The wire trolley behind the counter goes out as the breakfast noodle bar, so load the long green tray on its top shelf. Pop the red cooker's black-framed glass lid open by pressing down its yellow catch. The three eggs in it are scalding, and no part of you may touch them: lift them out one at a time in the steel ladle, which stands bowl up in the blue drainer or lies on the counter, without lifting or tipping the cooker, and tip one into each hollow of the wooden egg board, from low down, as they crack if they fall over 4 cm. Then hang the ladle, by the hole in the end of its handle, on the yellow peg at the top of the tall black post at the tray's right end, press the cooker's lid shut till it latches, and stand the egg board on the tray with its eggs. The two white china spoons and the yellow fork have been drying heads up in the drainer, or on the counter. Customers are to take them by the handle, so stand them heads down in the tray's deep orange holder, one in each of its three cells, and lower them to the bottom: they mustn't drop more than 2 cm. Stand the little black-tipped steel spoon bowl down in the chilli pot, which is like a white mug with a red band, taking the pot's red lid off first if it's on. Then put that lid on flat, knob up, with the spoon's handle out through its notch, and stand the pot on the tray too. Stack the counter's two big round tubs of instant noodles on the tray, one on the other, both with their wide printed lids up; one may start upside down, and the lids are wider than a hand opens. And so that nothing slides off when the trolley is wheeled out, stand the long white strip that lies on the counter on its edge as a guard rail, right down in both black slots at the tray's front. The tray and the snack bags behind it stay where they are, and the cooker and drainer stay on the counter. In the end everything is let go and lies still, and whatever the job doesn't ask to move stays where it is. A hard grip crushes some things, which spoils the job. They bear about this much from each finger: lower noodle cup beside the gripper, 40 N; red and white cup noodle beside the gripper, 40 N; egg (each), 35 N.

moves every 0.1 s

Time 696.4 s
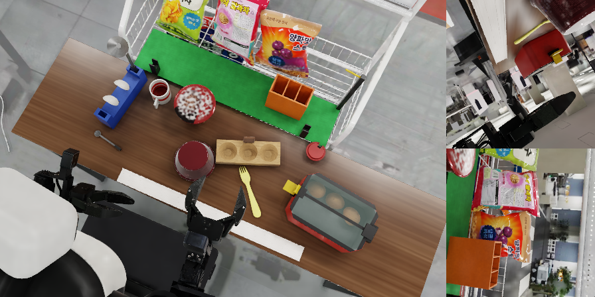C576 R504761298532512594595490469092e462724158 L444785276598503478492411455092e348740227

R510504499496503501500 L499489510502497504500
R519509498491505501500 L498478519505495508500
R524507499490507501500e521501497 L497470525507494509500e489494496
R525505499491507501500e529502498 L497470525507494510500e489496500
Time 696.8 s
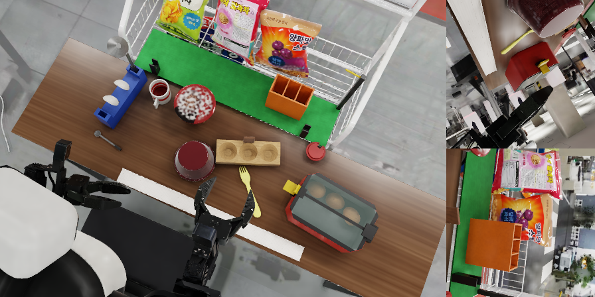C576 R512765296539524589592487463092e465724158 L444777284598515485505414450092e347739226

R521505501491505500500 L495472524507494511500
R522506500491506500500 L497471524507494510500
R524505500491506501460e523508507 L497471526506493509500e507505506
R525505500491506501460e528509509 L498469528507493509500e510509512
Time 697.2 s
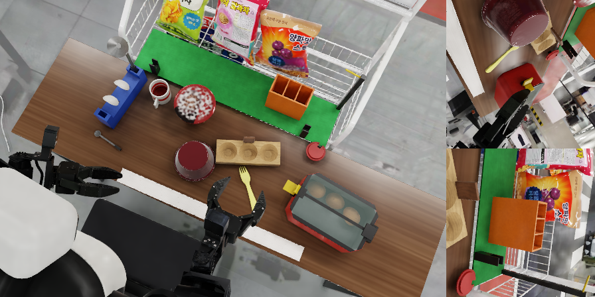C576 R521770295546538581589483457079e472727160 L442766292595530495522419445092e348740227

R524504501491505500460 L496472527507494510500
R524506500490506501460 L497472531508494509500
R526506500490507501460 L497475533510490507500
R517500502495504500460e517510514 L497486521506492505500
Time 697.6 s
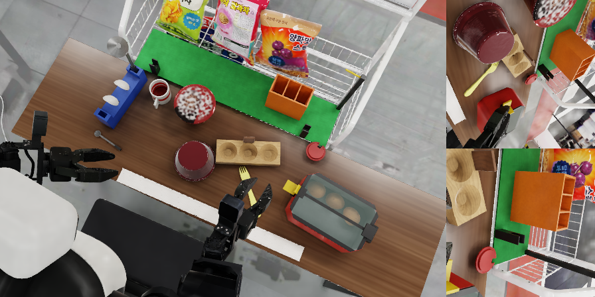C576 R530774295551549570586478453026e477733166 L442756303591540509537429440092e352744233

R506496503499501499467e514501503 L498496507502497502500
R501498501500500499481
R500499501500500500495
hold
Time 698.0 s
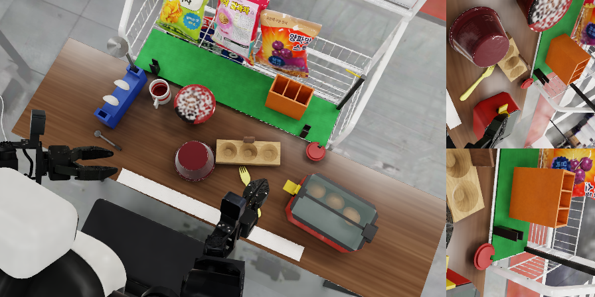C576 R531773295552550570585477453000e480734168 L441756304591541510539430440092e352743233

hold
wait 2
R511504499496503501500 L498502514507497501500
R522509498491506502500 L497503528514495503500
R529507499489507501500 L497505525515496505500
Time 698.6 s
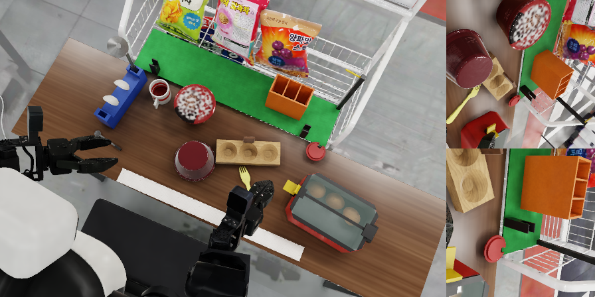C576 R536776294554557562583475451000e482738174 L440757313588543522545440434092e345741233

R529507500489507501500 L498503526515496504500e463488505
R529508499489508501500 L498504528515495504500e465488508
R528509499489508502500e519514542 L496510529514494506500
R517504501494504501500e518505523 L497507530512493506460
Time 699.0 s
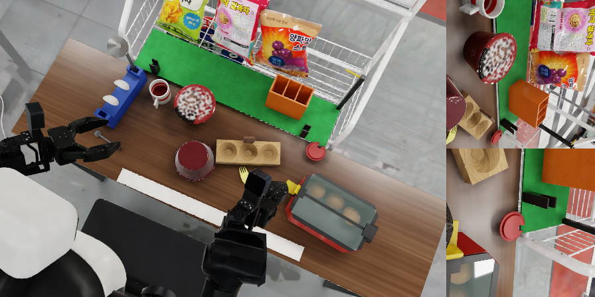C576 R546779293558566548579469447000e487744189 L438758326582542539555459428090e335738236

R510500501 L497506531511493507460
L499503524508495505460e492500515
L499503525504495506461e498505523
L497505531503493509477
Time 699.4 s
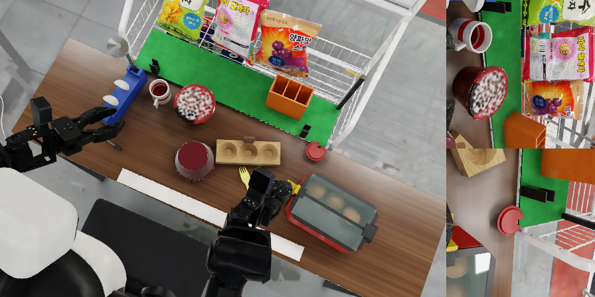C576 R547779294558566547579468447000e489744190 L436761338573546551566472430043e335740243

Re510496495 L498500531503494508487
Re512495494 L499500531499494509495
R502501498 L497501535496493512500
L500493528499495507500e522510540
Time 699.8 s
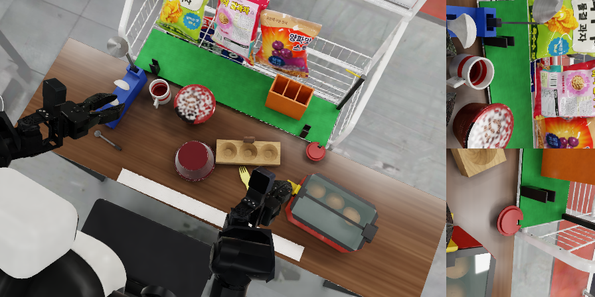C576 R547780294558566547579468447000e492743189 L435763349561557555575481437034e348746256

L501492528498496508500e527506543
Re512495494 L495505529494495513500
Re514494494 L502493526498496506500
R502501498 L502493522497497506500
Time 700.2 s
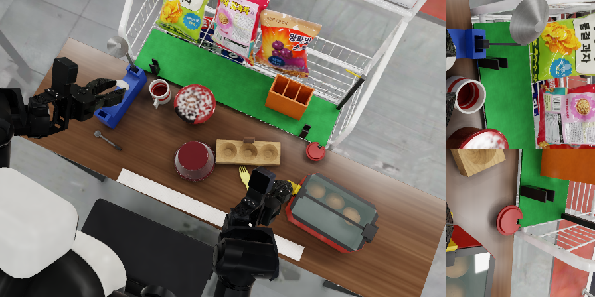C576 R547779294558566547579468447000e494742188 L434763358550567555580487442034e360748270

L497501519495497509500e496487550
L496501524495497510500e500485552
L499500516497498506500
Re512494495 L501500510497499504500
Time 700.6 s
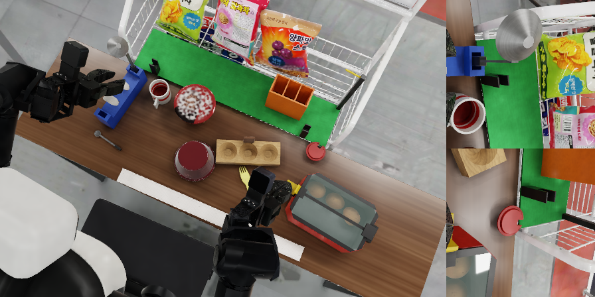C576 R547779294558566547579468447000e495742188 L433765365539576552584494446034e359743286

Re513494495 L500501509497499504500e495489523
L502500511497499504500e488486526
R498501500 L498501509498499505500
L501501507498500504500
